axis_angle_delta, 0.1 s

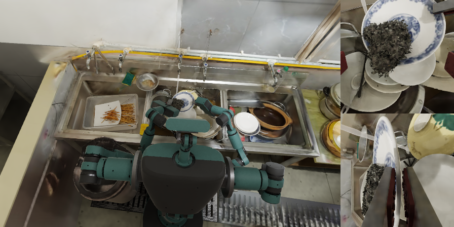R 522 -83 305, 54 65 -54, -10 -59 -80, 5. L 452 59 357, 58 -41 -71, -48 -87 11, 86. Camera -175 50 1464, 46 2 -89, 7 -100 2

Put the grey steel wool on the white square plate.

right position: 0.0 0.0 0.0; rotation: 0.79 0.52 0.34 0.3; gripper: 0.0
left position: 0.5 -0.4 -0.6; rotation: 0.00 -0.81 0.59 0.2; gripper: 8.6
